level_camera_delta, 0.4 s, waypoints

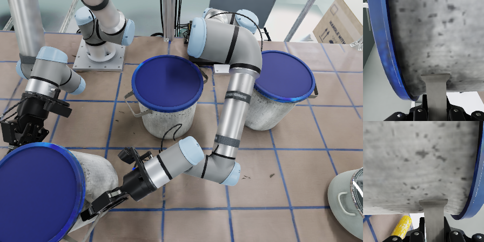R -423 551 189, -17 31 -94, -18 -94 -28, 23. L -199 555 43, -85 17 -51, 10 98 17, 21. Camera 795, 5 87 49, 100 -6 0

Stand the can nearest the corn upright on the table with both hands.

R518508527499500500477 L518505526499500500479
